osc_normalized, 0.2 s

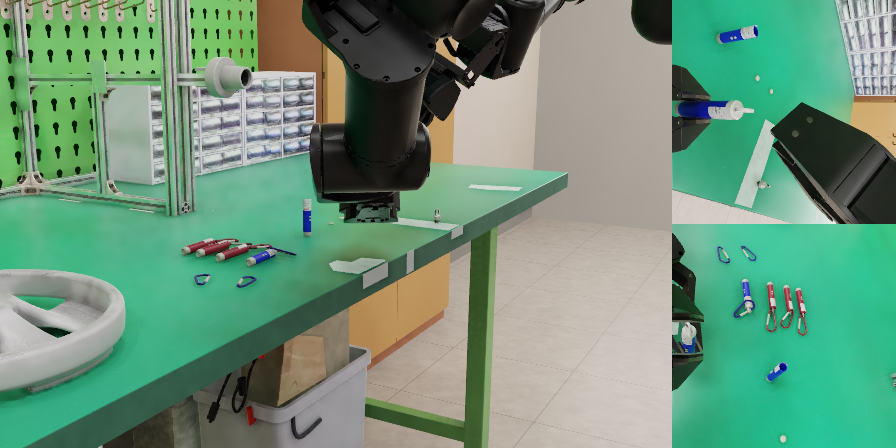R 402 40 146, 49 41 -77, 6 -90 -44, 26. L 404 69 61, 49 -79 -37, -84 -54 2, 13. Camera -173 1087 297, 51 -83 -22, -85 -53 0

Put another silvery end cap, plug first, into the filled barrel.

[0.003, -0.019, -0.013, 0.051, -0.165, 0.133, 0.51, 0.001, 0.002, 0.002, -0.002, 0.001, -0.111, 1.00]
